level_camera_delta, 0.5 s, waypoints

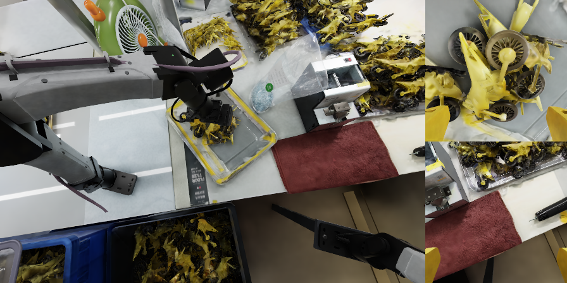R 479 237 93, 12 88 45, 97 -1 -23, 94. L -32 466 198, 25 97 -2, 94 -24 -22, 78. Camera 540, -7 96 26, 100 7 0

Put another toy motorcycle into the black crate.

R500500500500500500500 L509486530502498494501
